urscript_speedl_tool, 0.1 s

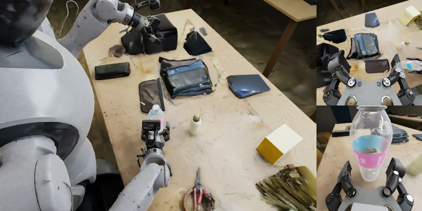R -12 750 506, 1 10 99, 100 0 -1, 104. L 7 503 808, 83 56 6, 7 0 -100, 121. Camera 831, 0 78 63, 100 0 0

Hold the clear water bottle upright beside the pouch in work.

speedl(in_tool([-0.006, -0.001, 0.020, 0.00, 0.00, 0.00]), a=5) # right
rq_move(37) # right
speedl(in_tool([0.000, 0.000, 0.000, 0.00, 0.00, 0.00]), a=5) # left
rq_move(0) # left
